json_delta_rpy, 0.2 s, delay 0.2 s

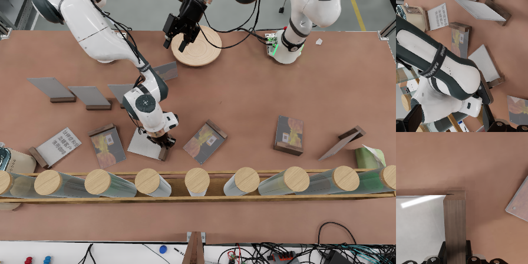R 576 -144 53, 14 6 -99, 27 96 10, 24. L 330 -72 437, 51 -49 -70, -41 58 -70, 76. Camera 874 19 1046, -35 0 -94, -1 100 0

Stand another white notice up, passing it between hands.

{"right": {"position": {"x": -1.6, "y": -0.9, "z": 14.3}, "rotation": {"roll": -0.7, "pitch": 3.7, "yaw": -6.8}, "grip": 0.00}, "left": {"grip": 0.84}}
